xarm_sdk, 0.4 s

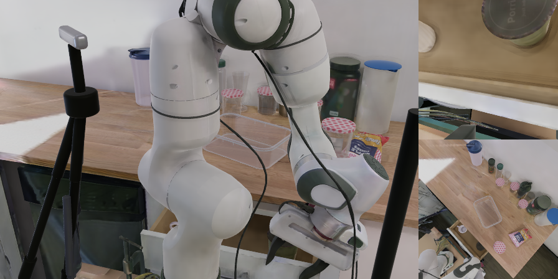R 164 -177 -82, 0 44 -90, 7 -89 -44, 82. Camera -612 -202 620, 87 24 -43, 27 -96 0
arm.set_servo_cartesian([163.8, -176.8, -82.4, -153.7, -1.7, 3.7])
arm.set_gripper_position(847)

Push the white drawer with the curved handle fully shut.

arm.set_servo_cartesian([234.3, -177.4, -85.6, -155.4, -16.5, -1.6])
arm.set_gripper_position(850)
